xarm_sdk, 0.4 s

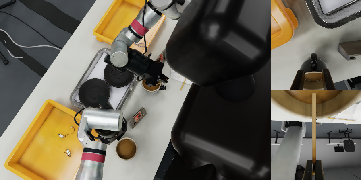R 170 -139 149, -84 -12 -53, 13 -99 2, 4. L 257 167 96, -12 5 -99, -43 -90 1, 31. Camera 143 203 959, 14 -28 -95, -89 -45 0
right.set_servo_cartesian([169.6, -139.2, 149.0, 178.3, 58.1, 5.8])
right.set_gripper_position(75)
left.set_servo_cartesian([257.2, 167.0, 95.8, 179.6, 7.7, -25.5])
left.set_gripper_position(546)

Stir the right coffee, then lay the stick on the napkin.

right.set_servo_cartesian([203.9, -122.7, 151.3, 178.9, 58.1, 6.6])
right.set_gripper_position(0)
left.set_servo_cartesian([257.1, 166.9, 95.8, 179.5, 7.7, -25.6])
left.set_gripper_position(553)
